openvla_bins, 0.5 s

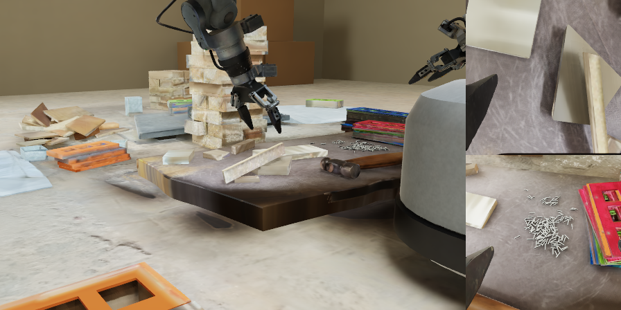R 448 -176 1084, -53 46 71, 73 -18 66, 101. L 74 -54 1010, 39 83 40, 56 13 -82, 99. Camera 260, -1 -97 -23

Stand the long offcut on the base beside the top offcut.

128 128 128 128 128 128 255 105 132 88 129 114 115 249
